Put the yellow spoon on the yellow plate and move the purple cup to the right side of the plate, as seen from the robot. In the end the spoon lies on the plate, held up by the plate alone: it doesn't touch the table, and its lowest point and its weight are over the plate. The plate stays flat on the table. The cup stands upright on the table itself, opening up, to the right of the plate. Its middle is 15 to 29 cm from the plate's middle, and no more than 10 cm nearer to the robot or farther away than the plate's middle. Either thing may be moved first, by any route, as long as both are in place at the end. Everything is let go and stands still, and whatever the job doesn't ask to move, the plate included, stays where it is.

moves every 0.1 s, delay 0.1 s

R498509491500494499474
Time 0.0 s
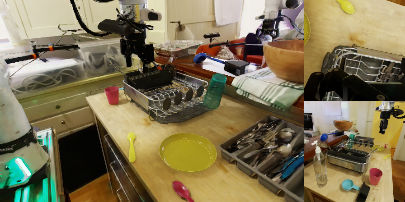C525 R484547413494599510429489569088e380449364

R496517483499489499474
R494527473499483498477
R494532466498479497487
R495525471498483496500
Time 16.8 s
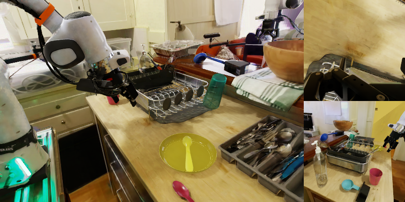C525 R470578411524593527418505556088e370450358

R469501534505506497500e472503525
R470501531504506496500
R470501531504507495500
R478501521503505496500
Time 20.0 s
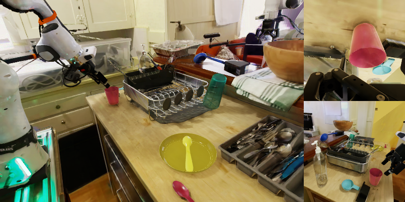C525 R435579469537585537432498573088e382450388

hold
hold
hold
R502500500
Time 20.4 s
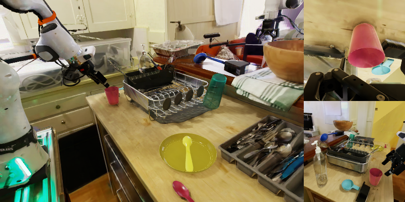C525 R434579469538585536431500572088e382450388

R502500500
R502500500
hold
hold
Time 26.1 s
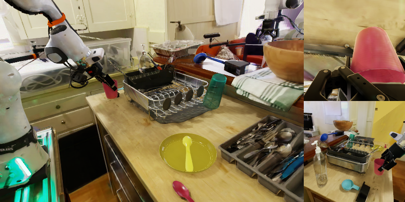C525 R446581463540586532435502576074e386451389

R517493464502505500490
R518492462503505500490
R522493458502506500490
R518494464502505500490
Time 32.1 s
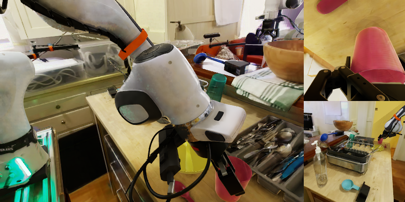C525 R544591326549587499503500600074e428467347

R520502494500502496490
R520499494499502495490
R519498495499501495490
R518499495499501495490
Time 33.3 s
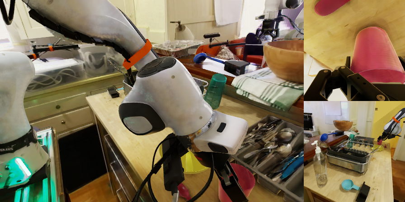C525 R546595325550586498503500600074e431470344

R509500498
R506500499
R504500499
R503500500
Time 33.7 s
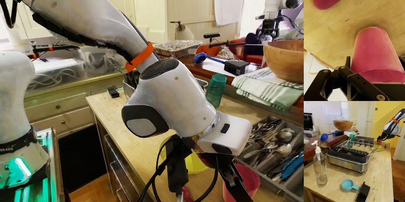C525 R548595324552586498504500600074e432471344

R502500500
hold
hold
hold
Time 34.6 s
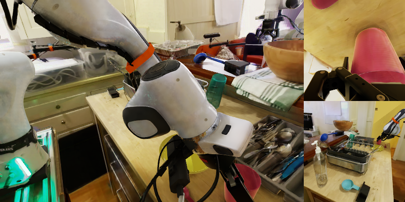C525 R549596325552586498504500600084e433472343

R502493498
R502490498
R496482499
R489476500
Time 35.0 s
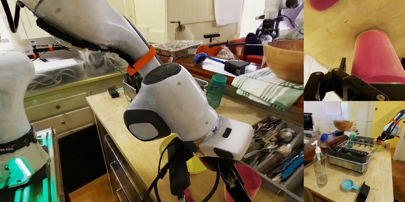C525 R549597324552585498504499600088e433473343

R482469501
R476465503
R472462505500500504500
R472460506501499508500
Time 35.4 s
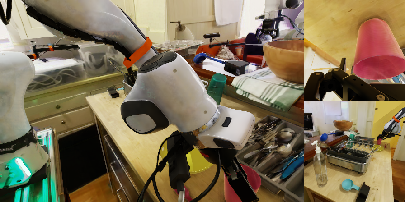C525 R549590323554584497505500600088e429469344

R476451507501500515500
R481442506501500521500
R487434504501501524500e472478517
R493429504501501525500e481488506
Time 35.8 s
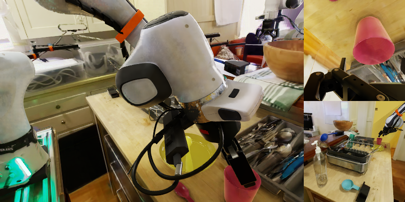C525 R545577324542591498504500600088e422462349

R495449502501501518500
R495472499501501511500
R496493501502500506500
R495504504502500504500
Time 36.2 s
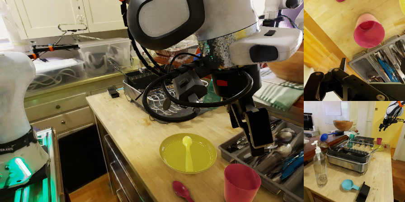C525 R545561323528596497505502600088e418459351

R496505506502500504500
R497504507502500503500
R499501506
R500500503
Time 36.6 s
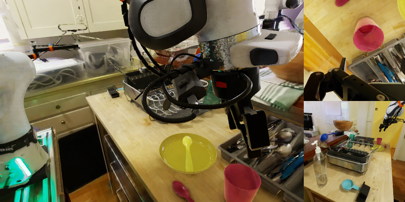C525 R544562324525597498505501600088e418460351

hold
hold
hold
hold
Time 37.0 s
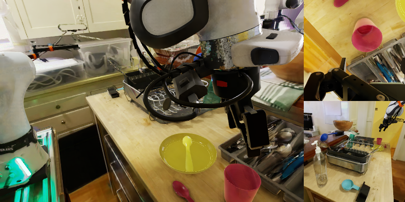C525 R544562324525597499505500600088e418460350

hold
hold
hold
hold
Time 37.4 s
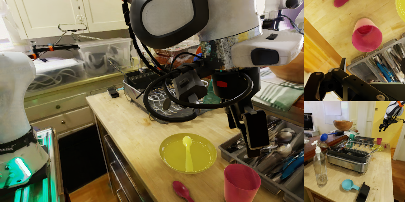C525 R544562324524597499505500600088e418460350

hold
hold
hold
hold
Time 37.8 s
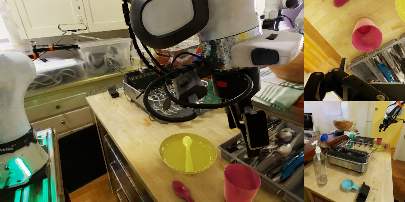C525 R544562324524597499505500600088e418460350

hold
hold
hold
hold
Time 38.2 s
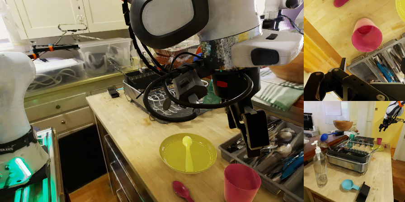C525 R544562324524597499505500600088e418460350

done
